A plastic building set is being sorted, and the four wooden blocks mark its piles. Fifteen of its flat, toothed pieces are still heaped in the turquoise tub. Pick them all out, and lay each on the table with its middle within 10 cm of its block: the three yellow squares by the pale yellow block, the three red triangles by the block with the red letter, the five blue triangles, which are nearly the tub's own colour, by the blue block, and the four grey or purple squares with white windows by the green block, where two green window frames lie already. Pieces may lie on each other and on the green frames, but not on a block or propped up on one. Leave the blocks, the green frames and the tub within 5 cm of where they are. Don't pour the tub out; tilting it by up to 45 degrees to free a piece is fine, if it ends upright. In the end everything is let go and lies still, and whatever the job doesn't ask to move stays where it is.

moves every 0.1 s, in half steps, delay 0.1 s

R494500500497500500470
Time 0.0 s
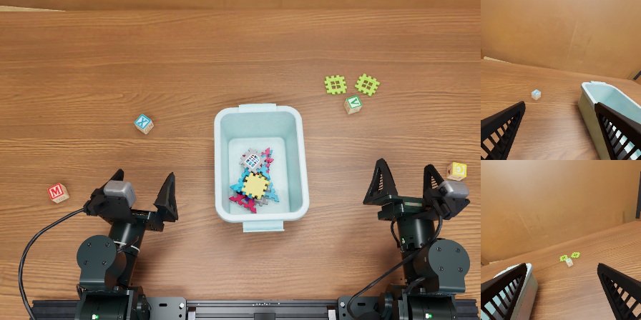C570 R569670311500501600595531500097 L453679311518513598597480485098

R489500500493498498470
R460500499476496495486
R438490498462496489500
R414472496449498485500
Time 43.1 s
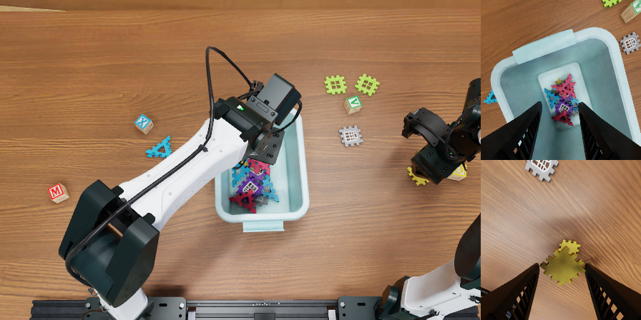C570 R597708323495600507571499570062 L507696329509593535598498479051

R513582499497474511500 L494588500509448495500
R496568496497484511500 L483582502503466503500
R489548494497490511500 L482560504501480507500
R490538493497494511500 L483544505503486509500
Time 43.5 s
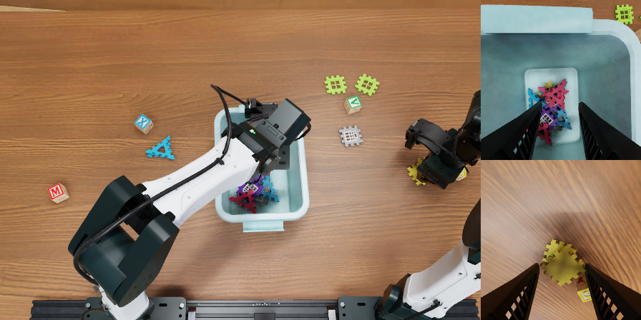C570 R600717324494600506565499576062 L509704330509591539600492497051

R489530494498496510500 L483534502503490509500
R489526494498498510500 L482534501503492511500
R490524493497498511500 L479536498501494513500
R489524494498498510500 L479536498501494513500
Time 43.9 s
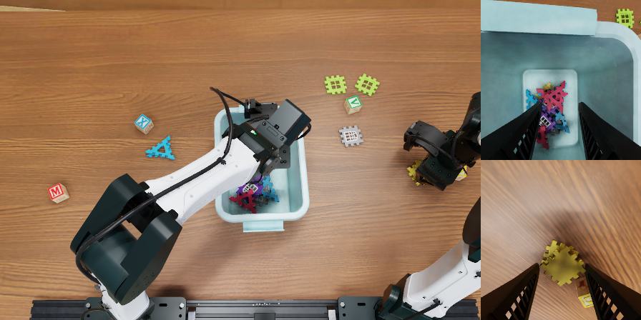C570 R600718324494600506564499577062 L510704331509591540600490499051

R490522496498498510500 L479536498501494513500
R492520494498498510500 L480536497501494513500
R494512497498498507500 L483530497500496511500
R497506500 L492514500500498506500
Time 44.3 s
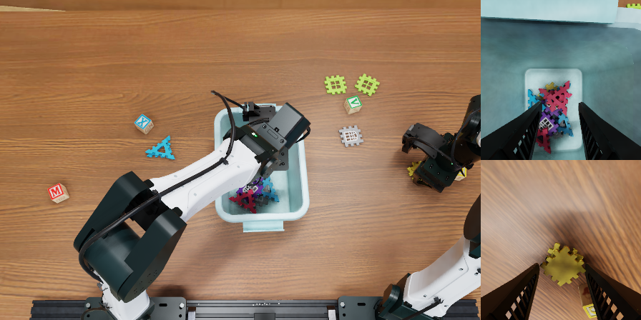C570 R599720323490599505563502577062 L508708330505591540600494501051

L496504501
hold
hold
hold
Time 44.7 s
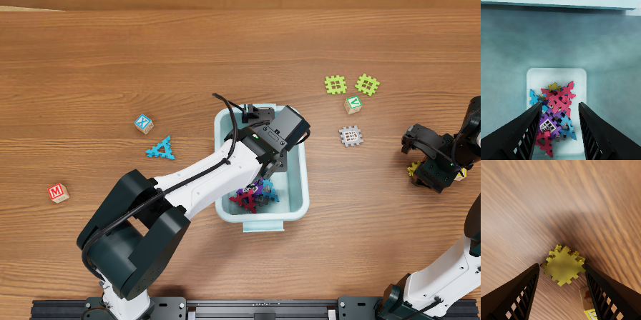C570 R599721323489599505563503578062 L507709330503591541600496502051

hold
R501498501501502499516 L507504510501510507500
R503498500501502499516 L512510519501520516500
R503498500501502499510 L510530513501520516500
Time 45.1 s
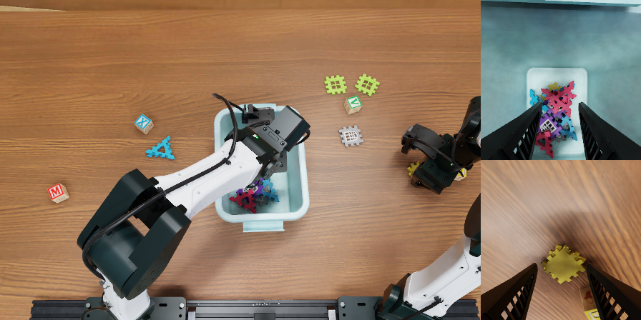C570 R599721323489599505563503578072 L507710330502591540600497501051

L506540506500516511500
L503532503501510507500
L497530497500508506500
L497518497498506504500
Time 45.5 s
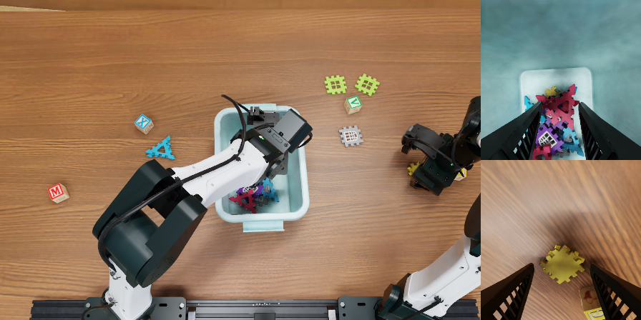C570 R599721323489599505563503578077 L507717332500591540600502496051

L500508497498506504500
L501504499500506503500
L501502499500506503500
L500502497500506503500
L500502497498506504500
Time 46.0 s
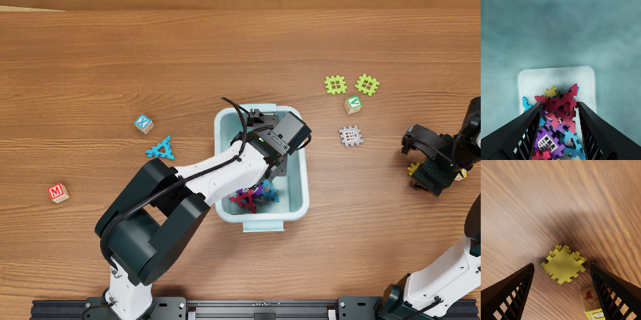C570 R599721323489599505563503578077 L507717331500592540600502495051

hold
hold
hold
hold
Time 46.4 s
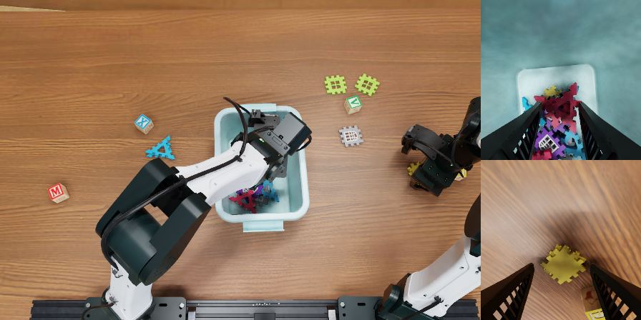C570 R599721323489599505563503577077 L507718331500592540600504493051

hold
hold
hold
L503498503
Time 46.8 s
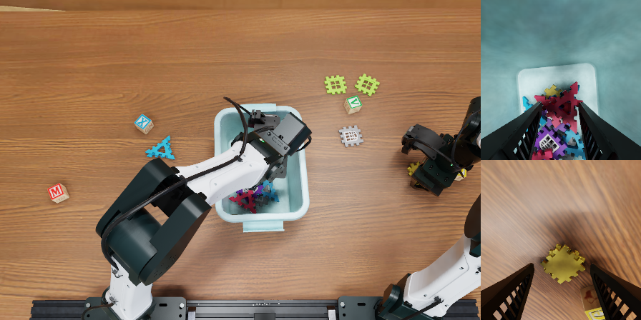C570 R599721323489599505563503577077 L507718331499592540600504492051

L503498503
R504486510501498499500 L503496503501498499485
R508472517506498497500 L503496503501498499485
R508442517 L510482510504498496493
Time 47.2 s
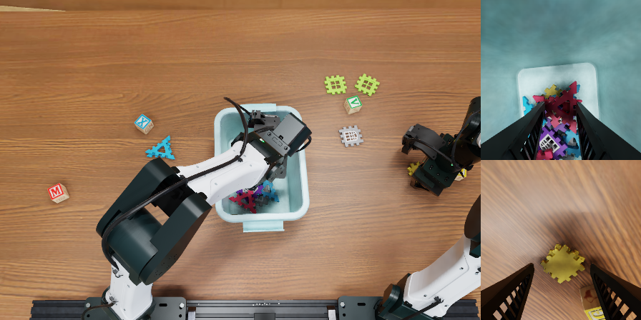C570 R599721323489599506563503577077 L507718331499592539600505492042

R508416517506500497500 L517468517506498494495
R507400516506500497500 L515462516506500494495
R505396514504500499500 L511462512504500493495
R504422510 L502434496499498496505
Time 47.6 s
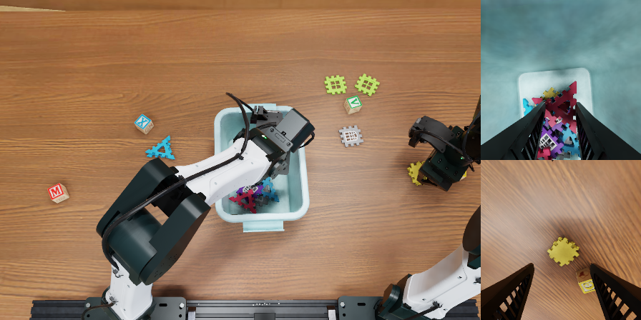C570 R598707322489599505563503577077 L508716332499592540600504492042

R504446510503498497500 L500400486496498496500
R504472507 L504364444488498490500
R503482509 L508342404478498482500
R504486510 L511362384472496480500
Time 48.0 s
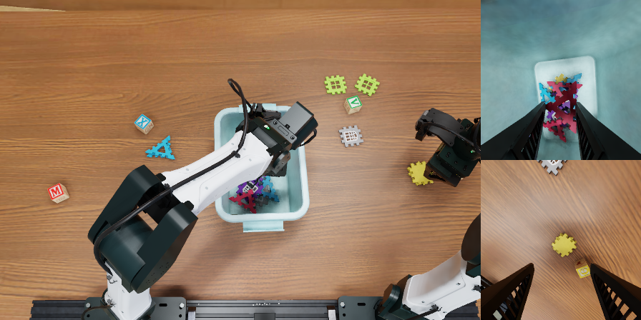C570 R598702322489599505563503577077 L504702321491596528599512490042

R504486510 L514394387472492477500
R504486510 L515440420478490480500
R504486510 L514466448483490483500
R504490510 L513476476492492483500
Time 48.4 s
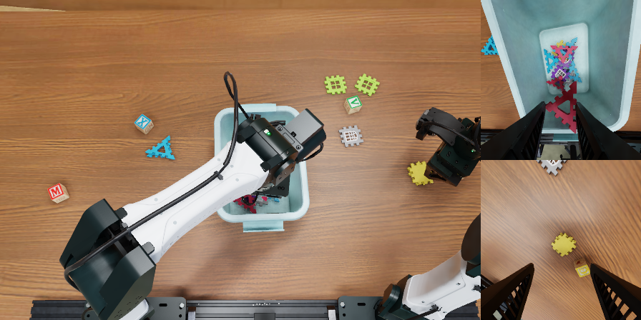C570 R599701323489599506563502577077 L504691307495599515599507490042

R501496504 L512476486498494486500
L510476490499494487500
L509476492500496489500
L509476495502496487500
